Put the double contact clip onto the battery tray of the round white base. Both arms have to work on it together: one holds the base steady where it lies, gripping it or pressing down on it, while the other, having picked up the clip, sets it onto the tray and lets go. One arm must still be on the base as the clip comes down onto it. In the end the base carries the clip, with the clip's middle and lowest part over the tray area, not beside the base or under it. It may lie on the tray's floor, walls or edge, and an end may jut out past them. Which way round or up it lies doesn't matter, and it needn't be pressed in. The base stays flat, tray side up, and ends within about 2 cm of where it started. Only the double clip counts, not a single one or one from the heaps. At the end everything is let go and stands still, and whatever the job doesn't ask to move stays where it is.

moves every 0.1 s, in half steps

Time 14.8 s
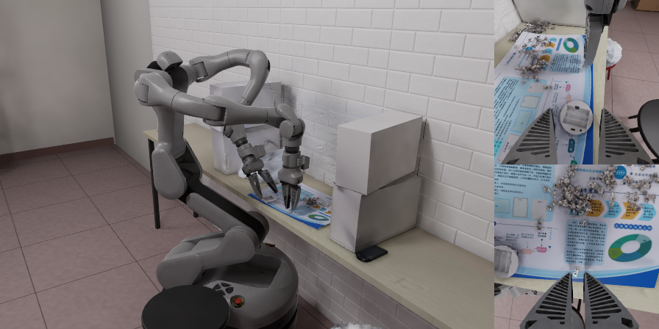C521 R544702653500600501571500429020e469606639 L525701684545577455429500430086e512562749

R501500502 L500502500
R501502504 L500504500498500501500
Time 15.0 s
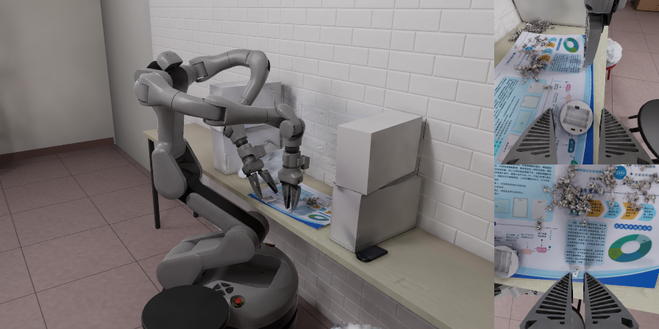C521 R544702654500600501571500429020e469606639 L525702684545577455429500430086e512562749

R501502504501500502500
R502502506 L501502497
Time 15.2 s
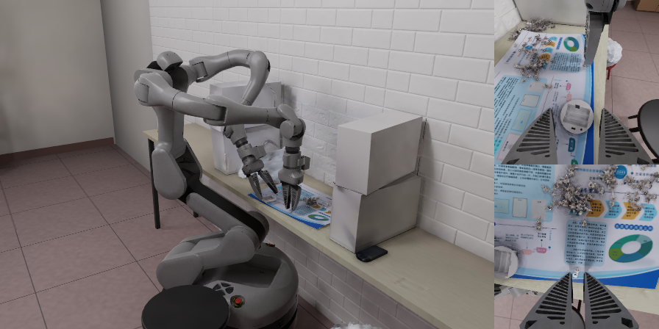C521 R544703654500600501571501429020e470606640 L525702684545577454429500430086e512562749

R503500508 L501502497
R502500506
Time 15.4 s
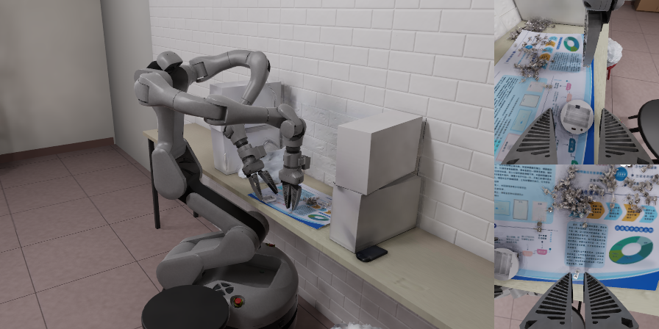C521 R545703654499600501571501429020e470605641 L525702684545577454429500430086e512563749

R501502504e506486504 L499502498
R501502504e506484504
